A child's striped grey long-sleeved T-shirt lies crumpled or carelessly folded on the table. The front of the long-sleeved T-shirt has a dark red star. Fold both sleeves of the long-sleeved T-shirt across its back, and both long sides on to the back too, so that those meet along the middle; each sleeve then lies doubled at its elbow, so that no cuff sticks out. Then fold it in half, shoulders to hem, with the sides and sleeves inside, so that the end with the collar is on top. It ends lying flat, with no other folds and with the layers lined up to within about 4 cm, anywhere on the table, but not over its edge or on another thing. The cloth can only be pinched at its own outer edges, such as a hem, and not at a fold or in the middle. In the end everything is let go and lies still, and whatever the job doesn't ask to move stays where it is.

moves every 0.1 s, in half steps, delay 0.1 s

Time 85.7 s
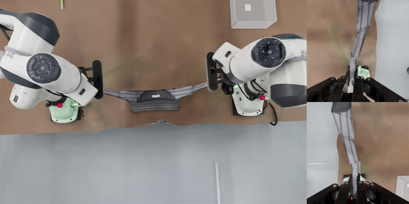C580 R565713309498599510495490599012e681670315 L438712303498600510507510401012e331669335

R510510565 L498512569503502495490
R510508565500502504490 L498512569503502495490
R510508565 L498512569
R510508565500502504490 L498510569502502497490
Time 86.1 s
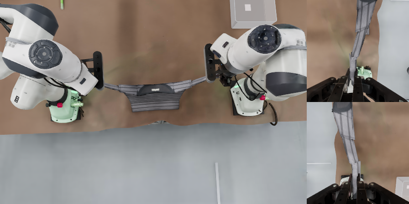C580 R564715316499600508495492600012e681671316 L438714310499600508507508401012e327671336

R509510566499500506490 L498512569500502496490
R509512566497500505490 L498514569500502496490
R511518567495500504490 L497518571496500495490
R511522567492502505490 L494522571494500494490
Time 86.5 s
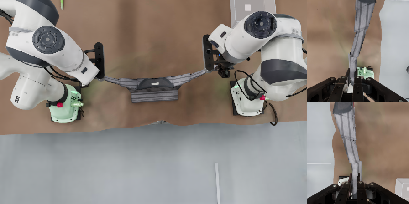C580 R564717324498600505494495600012e681671316 L438717317499600504507505400012e325673337

R511524567491502504490 L493526573491500495490e462524489
R512526568489502503490 L492528575491502495490e462524489
R511526567489502503490 L492528575491502495490
R509528566489500503490 L493528573491500495490
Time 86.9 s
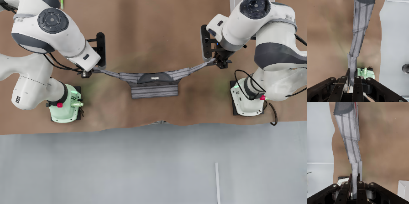C580 R564721332498600497495503600012e682671317 L438721326499600496507496400012e322675338

R507528565489500503490 L493528570491500495490
R506528567487500502490 L493528570491500495490
R505528566487502502490 L491528572491500495490
R502528567487502499490 L491528572491500495490
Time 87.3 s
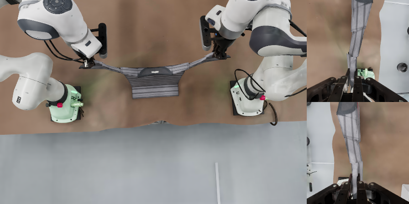C580 R564726339497599490494510599012e681671319 L438726333499599488507489401012e321677339

R501530568488502500490 L489528573491500495490
R501532568489502498490 L489528573492500493490
R500536570491500499490 L489532575496500495490e484508483
R501540571494500499490 L489536575499500495490e486504480
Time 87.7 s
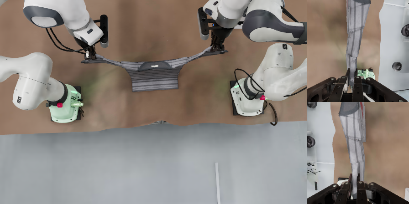C580 R563731349497598481495519598012e678668321 L438732342500598479507479402012e320678341

R502542574495500497490 L488540577500500496490
R504544575497502498490 L489542580502500497490
R504544575497502498490 L489544580501500498490
R504544575497502498490 L491544581
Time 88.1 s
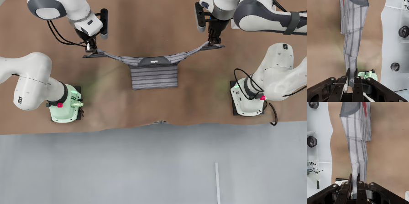C580 R563738358497597477495523597012e673665323 L437738351503597475506475404012e319680341

R505544573497500498490 L491544581502500501490
R504542575497500498490 L491546584
R506542576497500498490 L492546586502500504490
R505540578497500498490 L493548589e537462485
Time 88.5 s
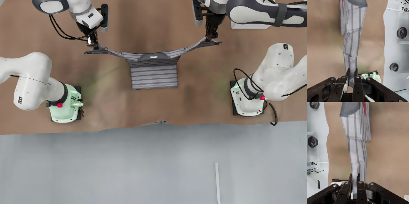C580 R562746366497596473495527596012e667663326 L436745359505595470506470405012e319680343

R504546582495500497490 L492554594501500505490e545458487
R502550585494500499490 L489560599501500505490
R501534568 L489542584505500508490
R498536564492502498490 L488544586505500508490
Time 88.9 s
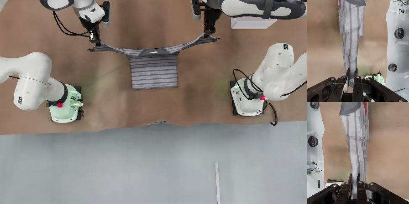C580 R563755376498595470494530595012e660660329 L436754367506594465505465407012e322678344

R497540563491502499490 L490546590503500507490
R494536557490502501490 L492542586503500507490
R490544559487502502490 L492550591502500508490
R488548563486502501490 L492554594502502508490
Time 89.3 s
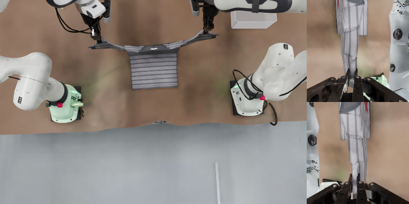C580 R564763384499594467494533594012e650658333 L435762374507592461506461408012e326677347

R485542556487502499490 L491548588502502508490
R483548562487502499490 L491550593502502508490e579462520
R481552566487502499490 L489552596502502508490e584464523
R483546560488502500490 L488544589502502508490
